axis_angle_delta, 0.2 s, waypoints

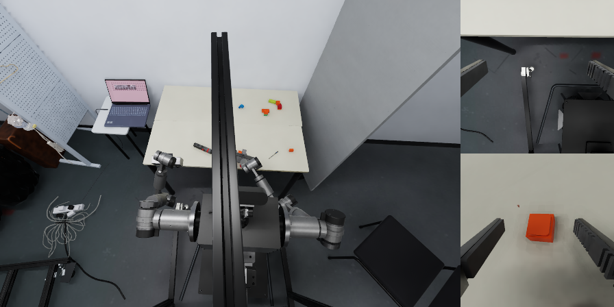R 559 -14 58, 72 7 -69, -13 -96 -24, 63. L 397 414 151, 30 3 -95, 1 -100 -2, 92. Camera -159 28 1338, 48 2 -87, 5 -100 0

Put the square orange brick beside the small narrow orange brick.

right position: 0.3 0.0 -0.5; rotation: 0.02 0.05 -1.00 0.5; gripper: 5.6
left position: 0.0 -0.2 0.1; rotation: -0.37 0.90 -0.22 0.1
